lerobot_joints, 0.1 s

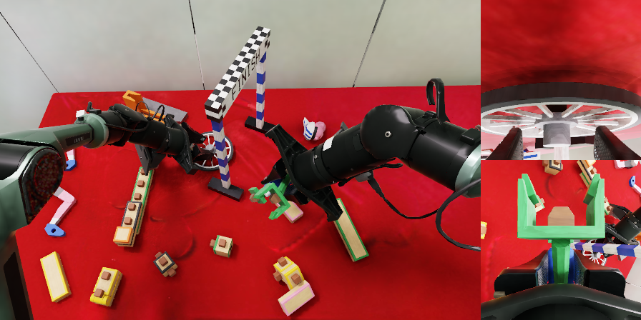R joints 33 88 -61 31 45 57, 266 -45 198, 14 56 -81, 65 57 51, 24. L joints -8 131 -81 -60 37 -76, 455 103 34, 28 -65 -71, 91 41 0, 43. Camera 13 -3 693, 52 3 -85, -1 -100 -4
{"right_j1.pos": 33.5, "right_j2.pos": 88.2, "right_j3.pos": -60.6, "right_j4.pos": 31.0, "right_j5.pos": 44.9, "right_j6.pos": 56.5, "right_grip.pos": 24, "left_j1.pos": -8.2, "left_j2.pos": 130.9, "left_j3.pos": -81.0, "left_j4.pos": -60.0, "left_j5.pos": 37.0, "left_j6.pos": -75.9, "left_grip.pos": 43}

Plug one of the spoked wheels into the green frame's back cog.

{"right_j1.pos": 33.5, "right_j2.pos": 88.2, "right_j3.pos": -60.6, "right_j4.pos": 31.0, "right_j5.pos": 44.9, "right_j6.pos": 56.5, "right_grip.pos": 0, "left_j1.pos": -9.3, "left_j2.pos": 132.4, "left_j3.pos": -82.9, "left_j4.pos": -60.5, "left_j5.pos": 36.6, "left_j6.pos": -75.7, "left_grip.pos": 42}
